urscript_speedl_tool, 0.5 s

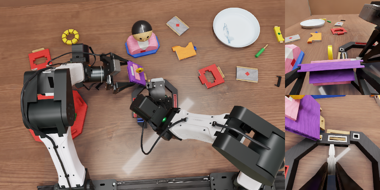R 26 828 280, -7 72 69, 99 0 11, 13. L -57 786 356, 97 22 13, 13 4 -99, 80. Camera 850, -2 94 33, 100 2 0

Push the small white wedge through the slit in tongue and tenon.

speedl(in_tool([-0.032, 0.012, -0.029, -0.03, -0.01, 0.00]), a=5) # right
rq_move(255) # right
speedl(in_tool([0.017, -0.016, -0.005, 0.01, 0.03, 0.04]), a=5) # left
rq_move(145) # left
